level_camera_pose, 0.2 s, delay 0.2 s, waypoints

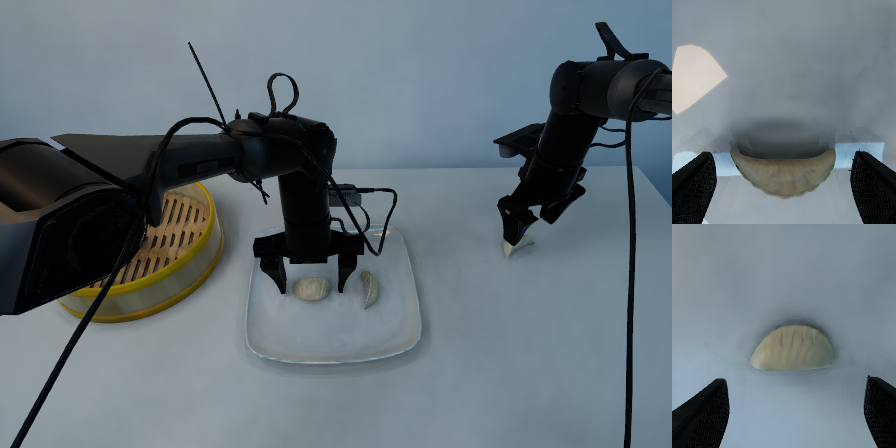R 281 458 462, 0 100 0, 85 0 52, 74. L -44 486 381, 0 100 -8, 100 0 -1, 74. Camera 513, -1 70 72, 100 2 0
R570615365500600500585500552074 L489621345500600492600500499074

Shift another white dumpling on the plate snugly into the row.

R570614365501600500585499553075 L489624345500600491600500499075
